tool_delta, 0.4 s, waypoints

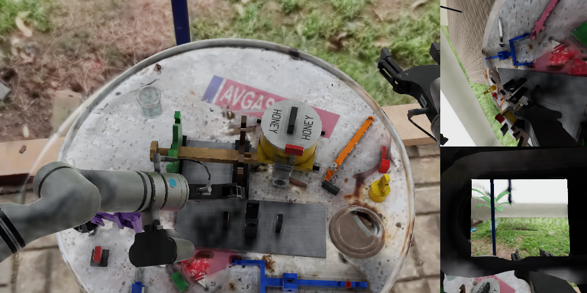R 273 592 501, -12 25 96, 99 -2 13, 66. L 32 816 393, 70 65 31, -72 66 23, 0. Camera 846, 0 86 51, 100 0 0

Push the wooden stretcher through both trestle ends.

R474500492514477505456 L506498473500500500501
